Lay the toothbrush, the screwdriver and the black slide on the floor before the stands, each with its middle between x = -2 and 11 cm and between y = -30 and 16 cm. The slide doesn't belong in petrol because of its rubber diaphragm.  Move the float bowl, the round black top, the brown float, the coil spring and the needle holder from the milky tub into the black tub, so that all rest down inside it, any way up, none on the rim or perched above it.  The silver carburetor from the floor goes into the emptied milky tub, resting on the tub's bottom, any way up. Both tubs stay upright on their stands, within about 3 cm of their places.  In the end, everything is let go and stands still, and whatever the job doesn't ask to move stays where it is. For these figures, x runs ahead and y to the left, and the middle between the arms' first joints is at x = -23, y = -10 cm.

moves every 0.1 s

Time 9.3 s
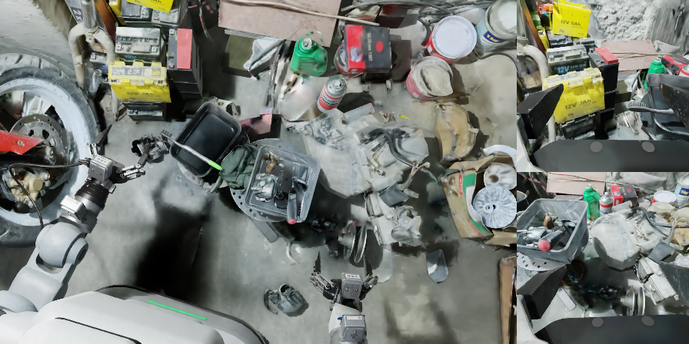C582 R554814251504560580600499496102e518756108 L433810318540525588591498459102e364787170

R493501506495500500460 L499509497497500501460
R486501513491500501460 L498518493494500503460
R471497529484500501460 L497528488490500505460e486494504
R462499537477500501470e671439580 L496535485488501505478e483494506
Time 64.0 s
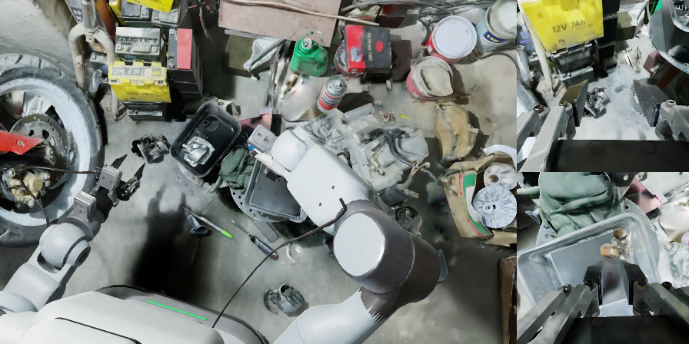C582 R516829301490599507556500583020e551682247 L428839306533560573591499459051e357786174

R499509501500502500519
R497517501500504500519
R496524499499503500514
R496526500e492516515
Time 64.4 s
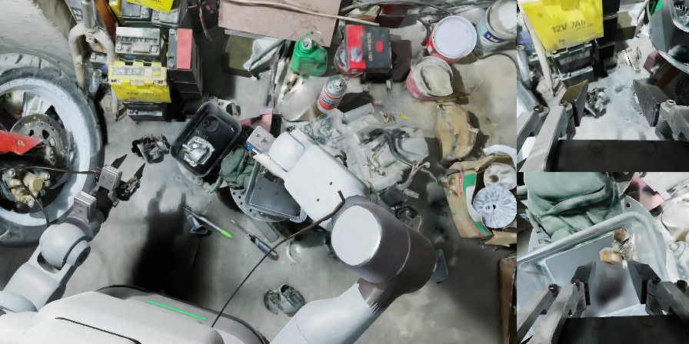C582 R514836301490599507559500581038e550687250 L428839306533560573591499459051e357786174

R497520501e492512512
R500514501
R501507501
R500503500
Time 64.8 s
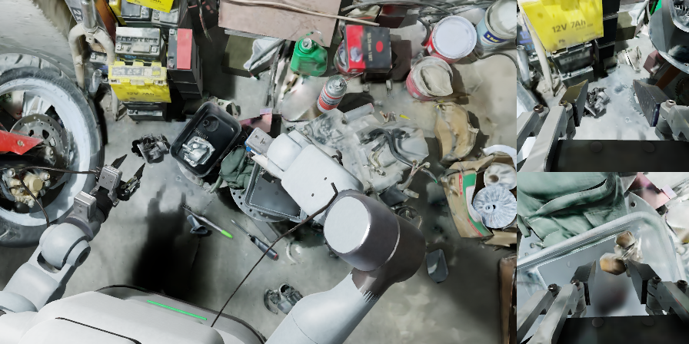C582 R514840302490599507559500581038e548690253 L428839306533560573591499459051e357786174

hold
hold
R500500500500500500462
R500500500500500500462
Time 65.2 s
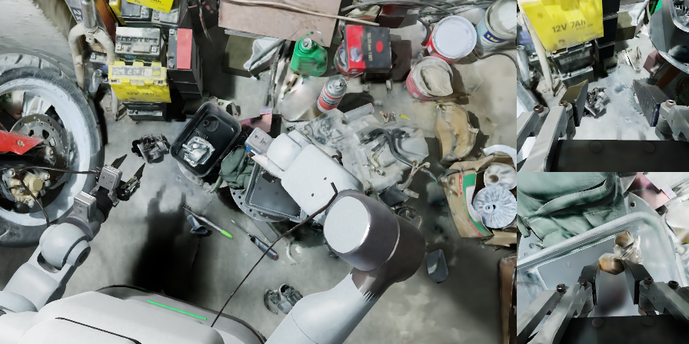C582 R514840302490599507559500581026e548690253 L428839306533560573591499459051e357786174

R500500500500500500473
R500500500500500500477
R500500500500500500477
R500500500500500500477
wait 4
R501491499
R501482499
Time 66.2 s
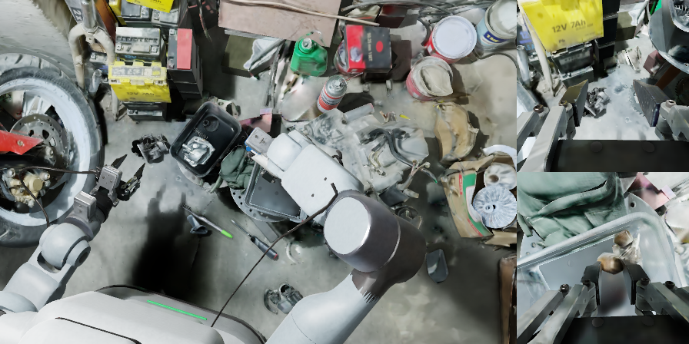C582 R514838302490599507559500581024e548688252 L428839306533560573591499459051e357786174

R501465498
R501453496
R485450504
R468454511
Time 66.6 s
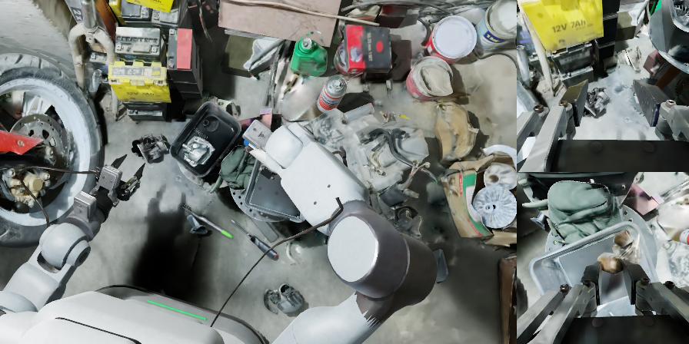C582 R511821302491599507559500580024e546678247 L428839306533560573591499459051e357786174

R448472519e467486511
R440489525e462500524
R440506526
R443515526
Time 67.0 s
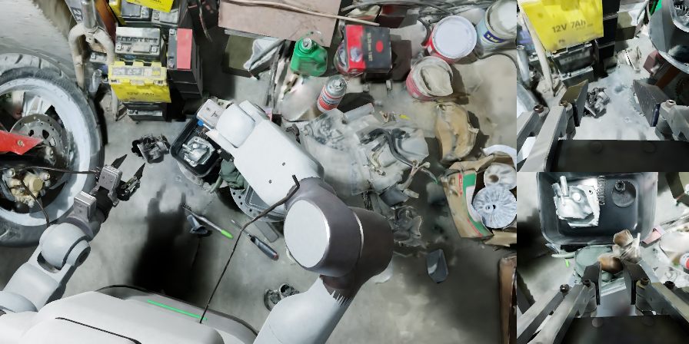C582 R488818311491599507559500581024e533678255 L428839306533560573591499459051e357786174

R464530516
R485540508
R499538501e506533514
R501530500e509528510
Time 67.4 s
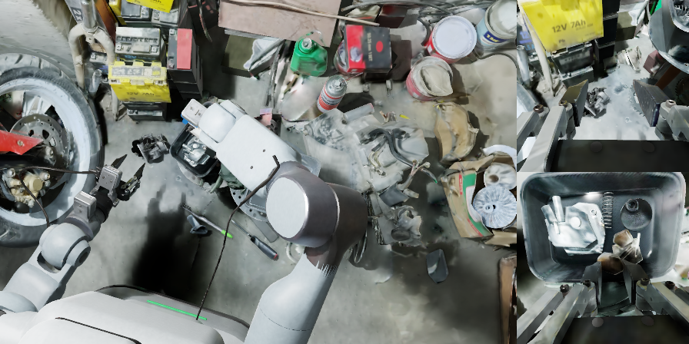C582 R481833314491599507558500581024e529689263 L428839306533560573591499459051e357786174

R500519501
R500513501
R500506501
R501503500
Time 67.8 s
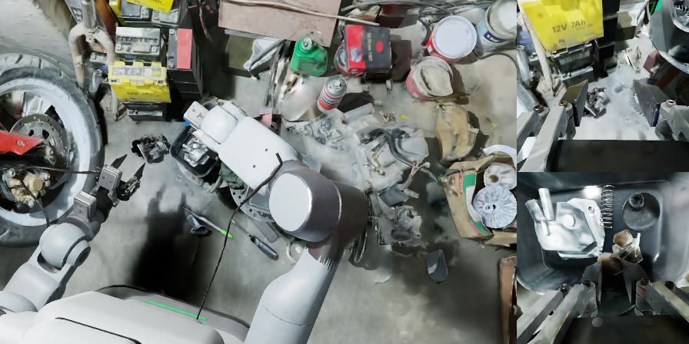C582 R481837314490599507559500581024e530694265 L428839306533560573591499459051e357786174

hold
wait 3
R500500500500500500514
R500500500500500500508
R500500500500500500506
